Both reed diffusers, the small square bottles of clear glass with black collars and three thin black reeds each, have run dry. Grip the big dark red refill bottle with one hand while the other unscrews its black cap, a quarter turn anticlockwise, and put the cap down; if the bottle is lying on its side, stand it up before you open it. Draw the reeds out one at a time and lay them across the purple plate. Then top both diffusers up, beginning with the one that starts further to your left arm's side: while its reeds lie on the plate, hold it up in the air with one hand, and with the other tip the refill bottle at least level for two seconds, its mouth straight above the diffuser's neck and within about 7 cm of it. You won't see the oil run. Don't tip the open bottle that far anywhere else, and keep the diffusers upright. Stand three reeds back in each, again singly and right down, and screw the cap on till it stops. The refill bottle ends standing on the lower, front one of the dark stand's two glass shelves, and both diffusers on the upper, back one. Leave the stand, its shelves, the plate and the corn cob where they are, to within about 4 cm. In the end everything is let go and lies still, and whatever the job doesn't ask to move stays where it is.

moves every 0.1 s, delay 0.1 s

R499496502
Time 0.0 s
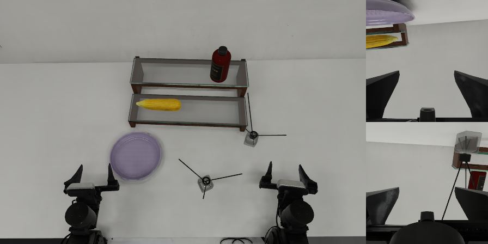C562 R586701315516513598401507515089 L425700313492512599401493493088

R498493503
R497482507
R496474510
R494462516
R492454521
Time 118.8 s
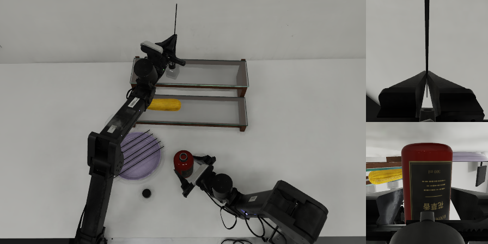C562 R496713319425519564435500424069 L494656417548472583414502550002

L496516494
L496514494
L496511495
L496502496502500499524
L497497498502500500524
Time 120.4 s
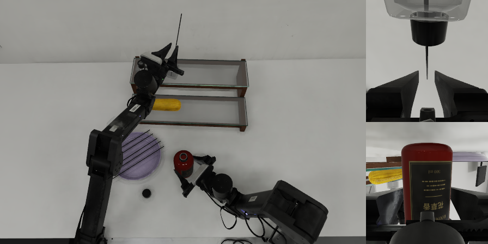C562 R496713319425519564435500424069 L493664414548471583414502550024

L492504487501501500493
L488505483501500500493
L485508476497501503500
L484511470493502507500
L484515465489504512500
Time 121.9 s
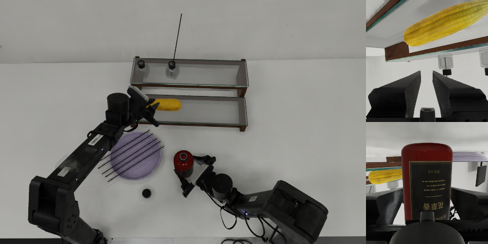C562 R496713319425519564435500424069 L475691367555549568426492566018

L482534453481507519500
L481534452481506519500
L481532451481506519500
L482531450481507519500
L482530449481507518500
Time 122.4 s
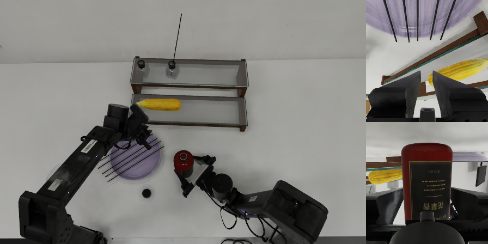C562 R496713319425519564435500424069 L467706345543580543434494575018

L482528453484506515500
L483524457487505513500
L488516469492504508500
L492511478495503505500
L496505489498501502500
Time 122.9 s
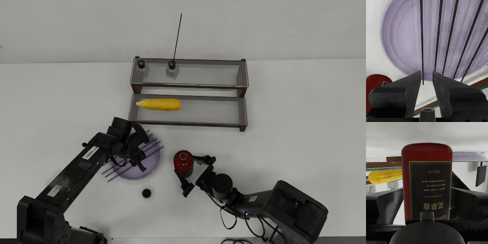C562 R496713319425519564435500424069 L461717326528594521441499581018

L499501495
L501499498
L501499499
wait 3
L500504499
L500510499
L500516500
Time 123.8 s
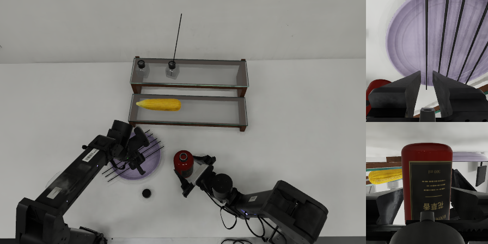C562 R496713319425519564435500424069 L460718324527594520442500581018

L501518502
L501516502
L501513502
L501507502501500500483
L501503502501500500483
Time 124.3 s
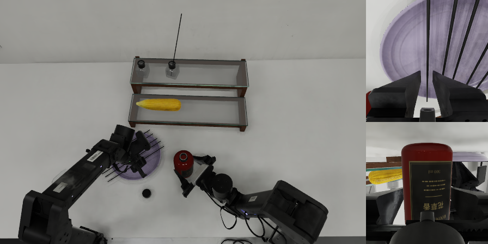C562 R496713319425519564435500424069 L460725324527594520442500581012

L500501502500500499494
hold
hold
hold
hold
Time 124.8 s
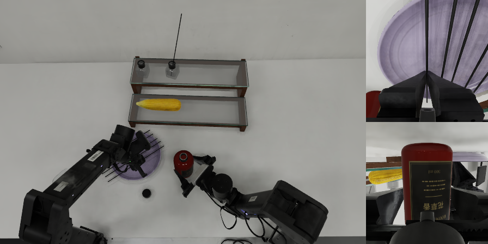C562 R496713319425519564435500424069 L460726324527594520442500581002

hold
hold
hold
L501491500
L501482500
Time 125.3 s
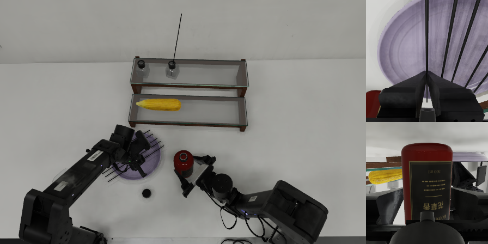C562 R496713319425519564435500424069 L460725324528594520441500581002

L502468503503499499500
L503460506504498497500
L508453520509496493500
L513451532512493489500
L517449544514492486500
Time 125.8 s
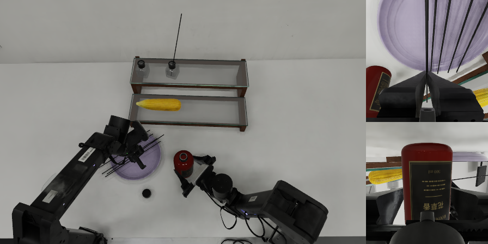C562 R496713319425519564435500424069 L463707332533589532438495578002

L519448551516491485500
L519449554517491484500
L519449554517491484500
L519448556517491484500
L520448556517490484500
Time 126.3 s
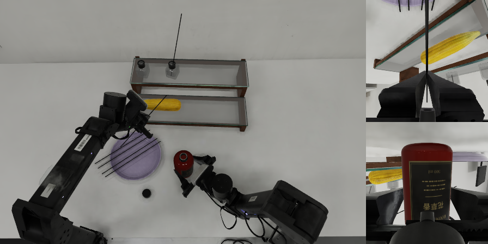C562 R496713319425519564435500424069 L470687355545570556428491569002

L520449557518490484500
L520449557518490484500
L518449557519490483500
L518448557519490483500
L518448557520490482500
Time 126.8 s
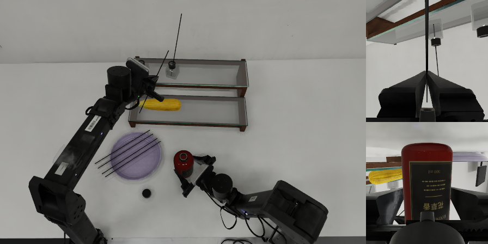C562 R496713319425519564435500424069 L479665382549539578418492556002

L518448557520490482500
L516450553520490482500
L514452548519490482500
L511459540517491483500
L508466533516492484500
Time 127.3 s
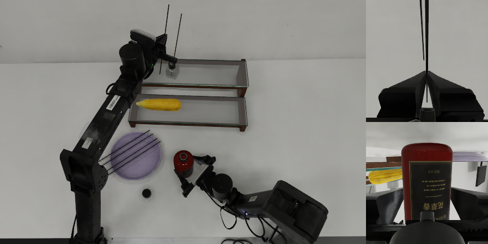C562 R496713319425519564435500424069 L487643408544500590410499544002

L505483523512493487500
L503496516510494490500
L501505508505496494500
L499508503502498497500
L498504501
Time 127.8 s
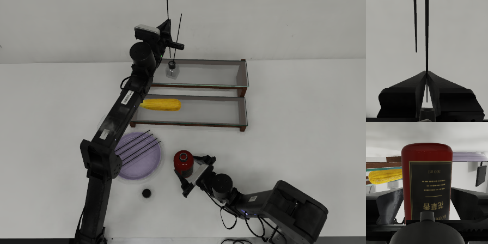C562 R496713319425519564435500424069 L490640417536480591407505537002

hold
L498496499
L498497500
L498497500
L499498500
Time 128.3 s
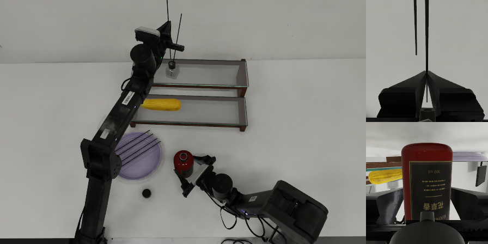C562 R496713319425519564435500424069 L490640417535479591407506537002

hold
hold
hold
hold
L501505499
L501509499
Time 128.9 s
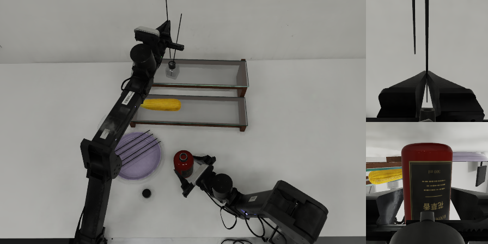C562 R496713319425519564435500424069 L489640417534479591407506536002

L501513498
L501515498
L501514497
L500513497
L500515497
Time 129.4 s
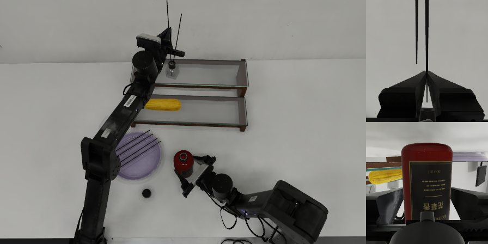C562 R496713319425519564435500424069 L490647416535480592407506536002

L500517497
L500521497
L500522497
L500519496
L500516497
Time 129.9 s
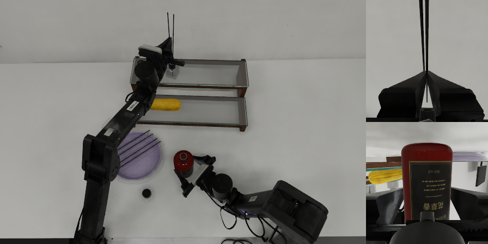C562 R496713319425519564435500424069 L489657415535480592407506536002

L500508498501500500523
L500502499501500500523
L500501500500500500517
L500502500
L500502500
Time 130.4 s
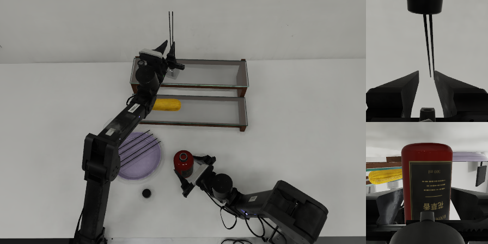C562 R496713319425519564435500424069 L489660414535479591407506537024

L500502500
hold
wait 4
L499501496
L497502492
L494503484501500500493
